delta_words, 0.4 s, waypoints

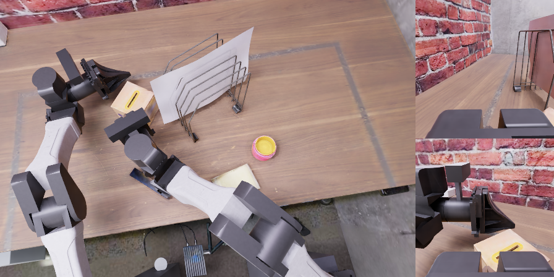R -227 679 301, -54 11 84, 84 -1 54, 0. L -246 693 442, 85 0 53, 53 0 -85, 0. Camera 773, -2 94 33, 100 2 0

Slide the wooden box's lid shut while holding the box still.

R right 2 up 5 near 5 cw 1 tipright 1 L left 6 down 3 away 7 tipnear 1 ccw 4
